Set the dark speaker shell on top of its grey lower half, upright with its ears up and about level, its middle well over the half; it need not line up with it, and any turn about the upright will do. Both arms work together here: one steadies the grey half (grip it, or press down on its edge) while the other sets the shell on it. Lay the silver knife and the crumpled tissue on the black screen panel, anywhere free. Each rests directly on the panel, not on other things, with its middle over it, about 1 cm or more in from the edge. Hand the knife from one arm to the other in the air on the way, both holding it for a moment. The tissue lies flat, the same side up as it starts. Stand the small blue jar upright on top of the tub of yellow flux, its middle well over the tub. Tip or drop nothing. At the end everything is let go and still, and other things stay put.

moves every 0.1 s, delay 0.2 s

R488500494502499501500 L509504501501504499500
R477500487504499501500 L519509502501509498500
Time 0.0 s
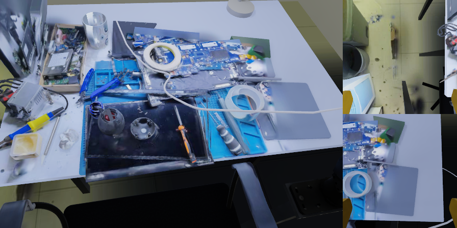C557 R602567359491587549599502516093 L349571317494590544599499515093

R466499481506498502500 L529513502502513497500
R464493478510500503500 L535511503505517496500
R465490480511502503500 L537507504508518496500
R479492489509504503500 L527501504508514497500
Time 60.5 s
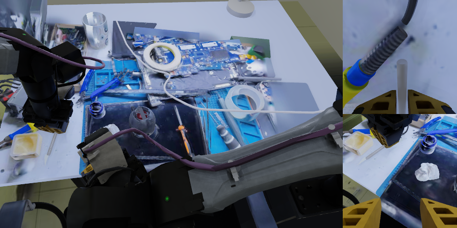C557 R468620298447555565577499564034 L431644326494599490600505494007

L507501496499500496500
L507501496499500496500
L507501497499500496500
L507501497499500496500
L507501497499500496500
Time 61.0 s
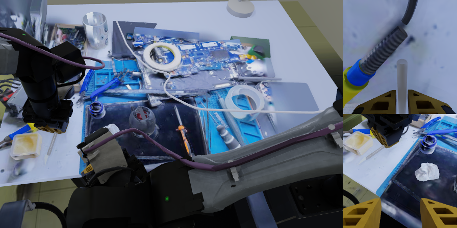C557 R468620298447555565577499564034 L431644326494599491600505494007

L507501497499500496500
L507501497499500496500
L507501497499500496500
L507501497499500496500
L507501496499500496500
L507501497499500496500
L507501497499500496500
L507496497498500496500
L508491497498500496500
L510484497499500496500
L513476498499500496500
L519468495499495496500
L523461493499489496500
L524464487499481497500
L525469481498476498500
L525471479497472499500
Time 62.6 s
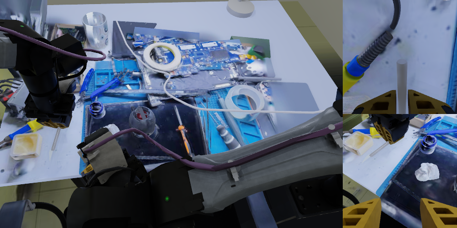C557 R468620298447555565577499564034 L435640327498600492600502499007

L526469481498470498500
L527468483499468498500
L525470483499469498500
L519472485499475498500
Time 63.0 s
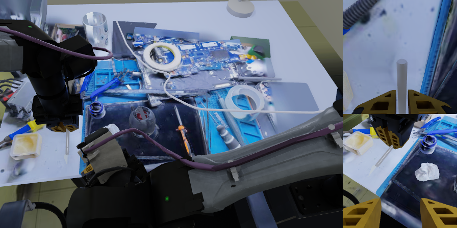C557 R468620298447555565577499564034 L442637323499600491597503525007

L517473487499478498500
L515473488500480498500
L515472489500482498500
L515472489500484497500
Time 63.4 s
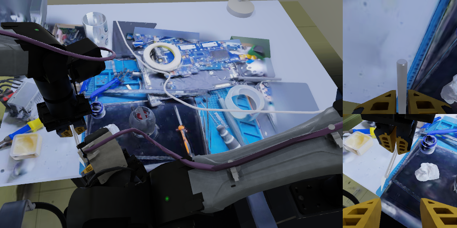C557 R468620298447555565577499564034 L446635320500600491590504543007

L513472491500488497500
L512473491500489497500
L512472490500489497500
L513472489500488497500
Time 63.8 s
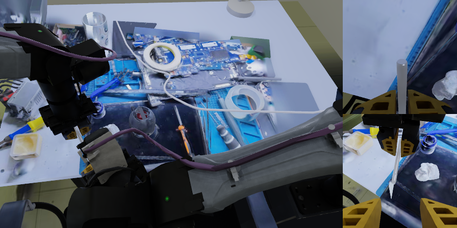C557 R468620298447555565577499564034 L449634319501600491584504554007

L512473490500490497500
L509474491500493497500
L507475493500495497500
L506475493500497497500
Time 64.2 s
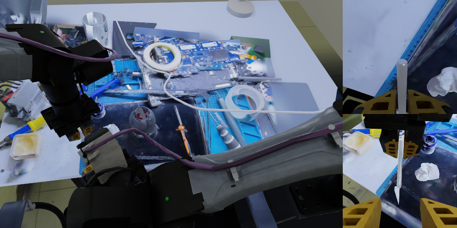C557 R468620298447555565577499564034 L451634318502600492580503560007

L506475493500497497500
L506475493500498497500
L505477494500498497500
L503482495
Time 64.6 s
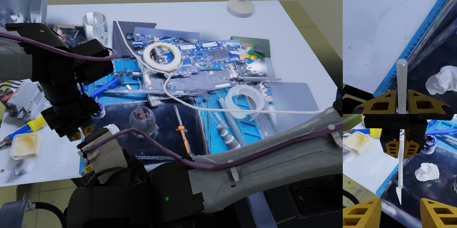C557 R468620298447555565577499564034 L452633317502600492578503562007

L501489497
L499497499
L499502500
L500503500
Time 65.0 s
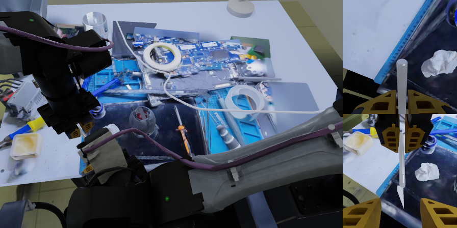C557 R468620298447555565577499564034 L453627316505600492577501564007

L500503501
L500503501
L500503501
L500503501
L500503501
L500503501
L500503501
R495503506 L500502501
R490507513 L500502501
R484511519500499500500 L500502501
R481513523 L500502501
R482511519 L500502501
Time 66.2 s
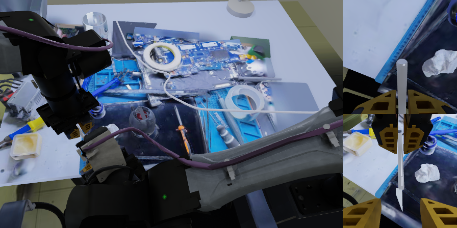C557 R467621299448555566578499563034 L453627316505600492577501564007

R483507513499496501500 L500502501
R484504507499496502500 L500502501
R485504504499496502500 L500502501
R488503502499497502500 L500502501
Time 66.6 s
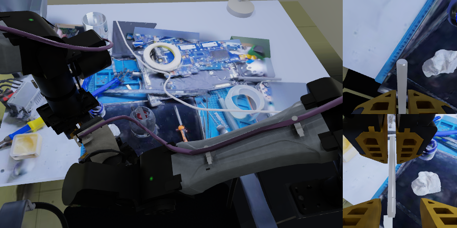C557 R463625307449555566578498562034 L453627316505600492577501564007

R491502501499497501500 L500502501
R493500500 L501502500
R494499500 L501502500
R494499500499498501495 L500502501
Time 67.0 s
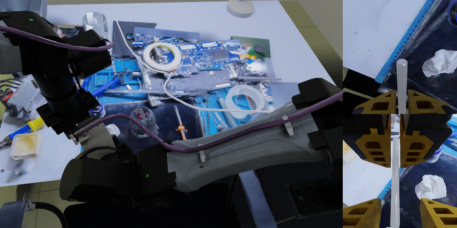C557 R462626308448555566578498563034 L453627316505600492577501564007

R495500500499498501495 L500502501
R496500500499499501492 L500502500
R497501500500499501492
R498501499500499500492
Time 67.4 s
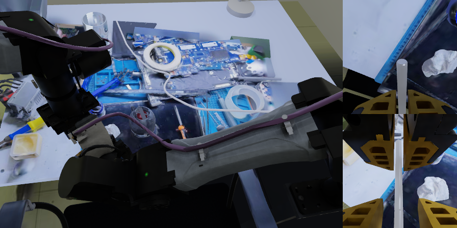C557 R461626308447555565577499564029 L453627316505600492577501564007

R499501499500500500492
R500500500500500500492 L499502500
R501500500500500500492
R501500500500500500493 L499502499
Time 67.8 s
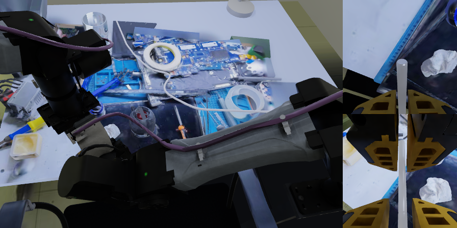C557 R460626308446555564576499565017 L453627316505600492577501564007

R501500500500500500495
R501500500500500500495
R501500499500500500495
R501500499500500500495
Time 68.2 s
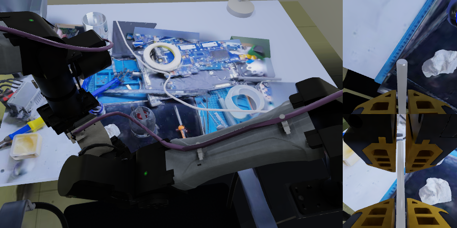C557 R460626308446555564576499564007 L453627316505600492577501564007

R501500499500500500495
R501500499500500500506
hold
hold
hold
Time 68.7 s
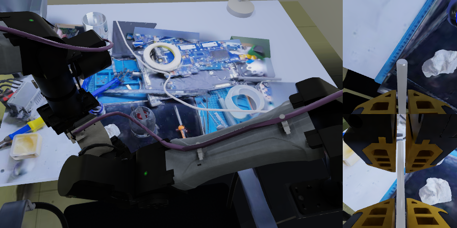C557 R460626308446555564576499564007 L453627316505600492577501564007

L500501500500500500523
L500501500500500500523
L500500500500500500514
hold
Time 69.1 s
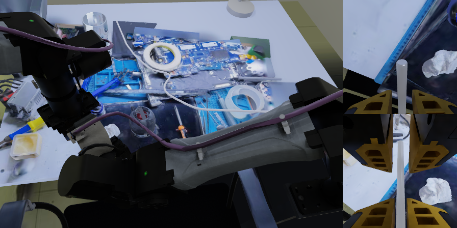C557 R460626308446555564576499564007 L453627316505600492577501564029

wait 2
L496489505
L493480509
R505501496 L495478515504506502533
R510502491500498500500 L495479519507512504533
R515502491500493500500 L495489521509517508516
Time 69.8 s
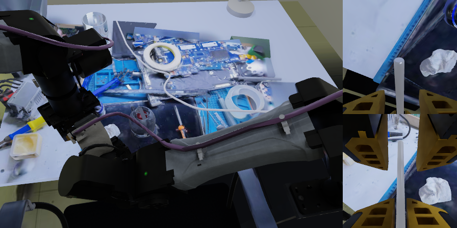C557 R461627308447555564576499564007 L454624317507600493578499563045

R516495490500487501500 L494498521512521510500
R513482491499481504500 L496501522513523512500
R506471492498476508500 L498501522515525511500
R503469493497473509500 L503498526517525510500
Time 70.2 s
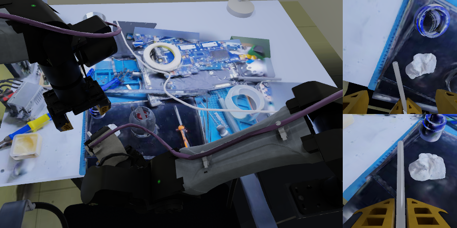C557 R469637307448560561572492569007 L455624323503600501585497552061

R503473496498473508500 L506497525518526509500
R503478496498472507500 L510497525517524507500
R504480493498470506500 L511496525516521505500
R505480490498469506500 L508494520513514504500
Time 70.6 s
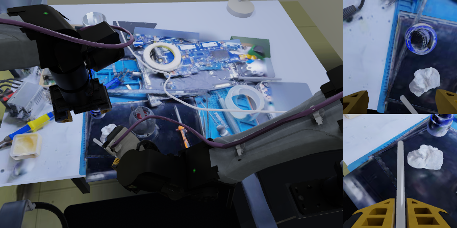C557 R476636306436562546555496584007 L454626328495599512595501532061

R505478490498469507500 L506493516510509502500
R505478489498469508500 L505493511507506501500
R506479488499468508500 L505493509506504501500
R505484488499471507500 L504494507505503501500
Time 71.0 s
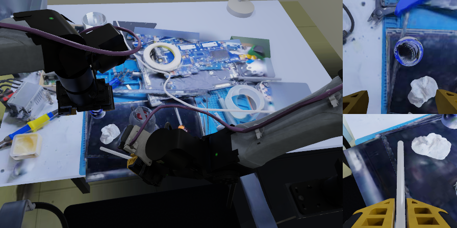C557 R482638306428565526532498595007 L455627332494598520598502520061

R502487488499475507500 L504494507505503500500
R498485488499481508500 L505493506504502500500
R496488489499486507500 L505494505503501499500
R495491491500490506500 L503495503
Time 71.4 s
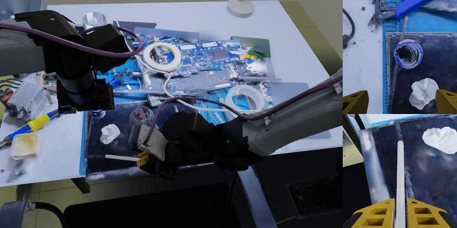C557 R486639305424565509512501599007 L455626333493597522598503517061

R493492494500493506500
R494495497500495506500
R495497497499496505500
R496501498499497504500
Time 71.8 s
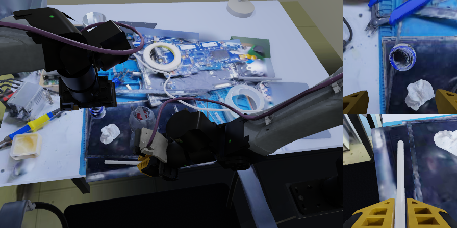C557 R486639303422562503504501600007 L456625334494597525599502517061

R496504498499497503500
R496504498499497502500
R497503498499497502500
R497500498499497502500
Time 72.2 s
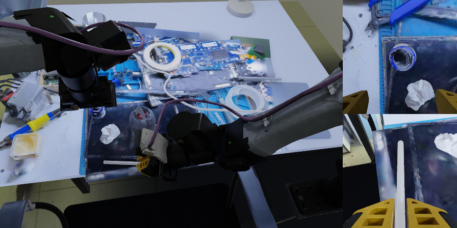C557 R486639303421561503504501600007 L456625334494597525599502517061

R496499498499497503500
R497499498499497502500
R497499498499497502500
R498500499499497501500
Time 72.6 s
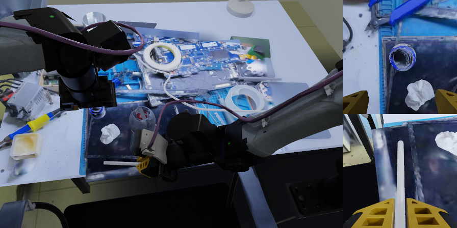C557 R486640303421561502504501600007 L456625334494597525599502517061

R498499499
hold
R498498499
R498498500
